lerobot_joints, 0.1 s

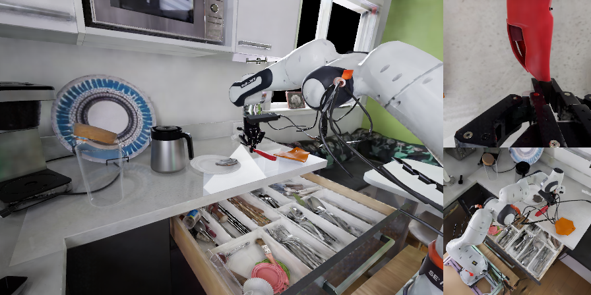R joints 8 53 -22 -59 13 104 0, 743 -78 60, -11 -8 -99, 18 98 -10, 14. Camera -33 553 378, 82 -48 -30, -49 -87 4
{"j1.pos": 8.1, "j2.pos": 53.2, "j3.pos": -22.1, "j4.pos": -58.7, "j5.pos": 12.8, "j6.pos": 104.0, "j7.pos": -0.2, "grip.pos": 16}

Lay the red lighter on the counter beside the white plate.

{"j1.pos": 6.6, "j2.pos": 56.7, "j3.pos": -21.2, "j4.pos": -56.2, "j5.pos": 13.9, "j6.pos": 105.9, "j7.pos": -1.2, "grip.pos": 0}
